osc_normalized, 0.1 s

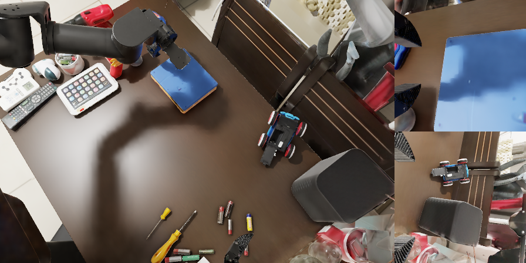R 380 -338 277, 81 19 -56, 25 -97 2, 105. L 565 355 81, 26 32 -91, -96 -2 -28, 56. Camera 268 -214 964, 20 26 -94, 79 -62 0

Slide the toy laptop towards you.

[0.000, 0.000, 0.000, 0.000, 0.000, 0.000, -1.00, 0.012, -0.012, -0.069, 0.000, 0.000, 0.000, -0.07]
